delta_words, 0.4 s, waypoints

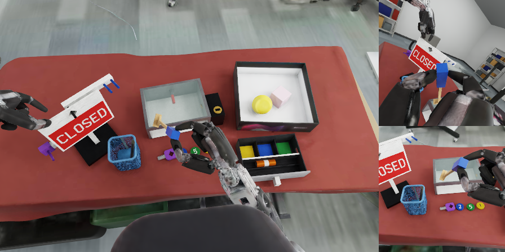R -33 486 232, -91 0 42, 36 -52 78, 18, tips 19 18 141, 20 61 144, 4 36 88, -12 31 84, -31 31 83. L -341 500 289, 61 75 24, -51 14 85, 32, tips 14 16 141, 13 72 146, 15 37 84, 30 31 80, 47 27 75. Camera 766, -1 89 46, 100 1 0

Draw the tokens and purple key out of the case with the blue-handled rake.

R right 26 away 25 tipnear 8 cw 6 tipleft 9 close 18t500500500i500499500 L right 0 open 3t500501500i500499500
